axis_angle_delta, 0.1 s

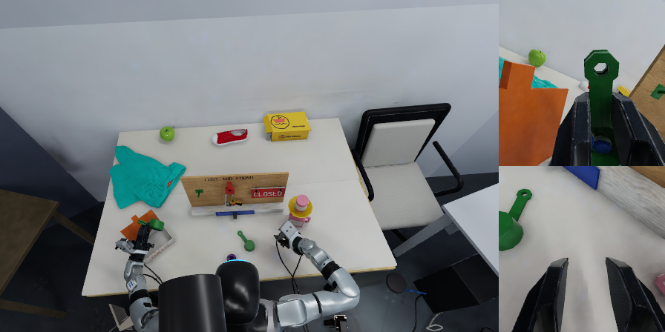R 307 -154 65, 58 57 -58, 70 -71 0, 30. L 335 358 155, 95 -20 23, -29 -81 51, 15. Camera -82 -23 1177, 55 -2 -84, -5 -100 -1

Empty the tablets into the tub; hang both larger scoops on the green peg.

right position: 0.0 0.0 0.0; gripper: 3.0
left position: -1.0 0.4 -0.3; rotation: -0.08 -1.00 -0.01 5.5; gripper: 0.0
